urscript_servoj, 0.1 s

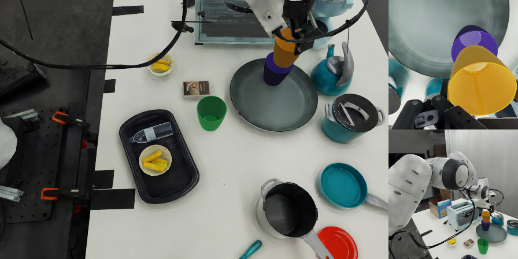R joints 10 42 8 -85 -10 142 6, 749 211 169, 23 5 -97, -27 96 -1, 78. Camera 466 -281 692, 4 44 -90, 100 -7 1
servoj([0.1687, 0.7347, 0.1328, -1.4893, -0.1737, 2.4821, 0.1116])
rq_move(28)

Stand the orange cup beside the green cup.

servoj([0.1532, 0.6525, 0.1531, -1.5403, -0.1496, 2.4168, 0.0990])
rq_move(75)
